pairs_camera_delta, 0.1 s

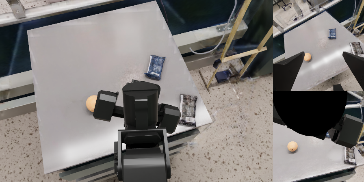R -4 22 551, -7 -39 92, 96 22 17, 86. Camera 764, -1 -42 -91

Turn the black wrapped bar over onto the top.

position x=+29 y=-5 z=+35 rotation rx=-2.4 ry=-9.2 rz=+26.1
